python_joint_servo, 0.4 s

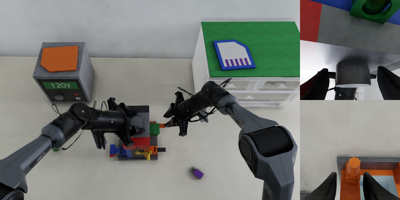R joints 15 124 -84 44 55 77, 389 -60 64, -3 57 -82, -100 -4 1, 31. L joints -23 95 -58 -57 37 -94, 331 51 166, 29 -64 -71, 91 42 0, 59. Camera 4 4 865, 51 0 -86, 1 -100 0
right.servo_j([0.269, 2.170, -1.475, 0.765, 0.956, 1.337])
right.gripper.move(0.031)
left.servo_j([-0.393, 1.663, -1.006, -0.993, 0.641, -1.640])
left.gripper.move(0.059)

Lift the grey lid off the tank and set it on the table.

right.gripper.move(0.030)
left.servo_j([-0.394, 1.663, -1.006, -0.993, 0.639, -1.634])
left.gripper.move(0.018)
